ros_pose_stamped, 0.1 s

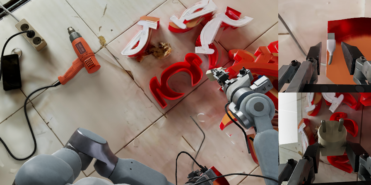R 589 -14 279, 43 48 -77, -22 -77 -60, 39. L 282 -170 72, 49 -21 -85, -39 -92 0, 32. Camera 111 34 1451, 24 13 -96, 49 -87 0
right_pose: {position: {x: 0.5891, y: -0.0140, z: 0.2792}, orientation: {x: -0.923, y: 0.176, z: -0.177, w: 0.293}}
right_gripper: {position: 0.0388}
left_pose: {position: {x: 0.2818, y: -0.1700, z: 0.0715}, orientation: {x: 0.941, y: -0.193, z: 0.272, w: 0.058}}
left_gripper: {position: 0.0316}

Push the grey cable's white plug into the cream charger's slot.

right_pose: {position: {x: 0.5890, y: -0.0138, z: 0.2793}, orientation: {x: -0.923, y: 0.176, z: -0.178, w: 0.293}}
right_gripper: {position: 0.0000}
left_pose: {position: {x: 0.2806, y: -0.1708, z: 0.0652}, orientation: {x: 0.942, y: -0.190, z: 0.272, w: 0.054}}
left_gripper: {position: 0.0261}
